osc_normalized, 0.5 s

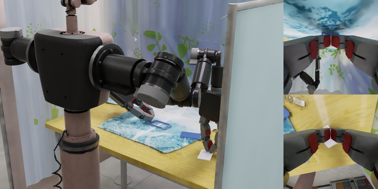R 424 -371 14, -8 -3 -100, -28 -96 5, 10. L 528 24 27, 15 -85 -50, 98 18 0, 3. Camera -843 -989 752, 74 59 -33, 62 -78 0

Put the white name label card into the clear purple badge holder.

[0.001, -0.001, -0.032, 0.000, 0.000, 0.000, 0.81, 0.000, 0.000, 0.000, 0.000, 0.000, 0.000, 0.95]
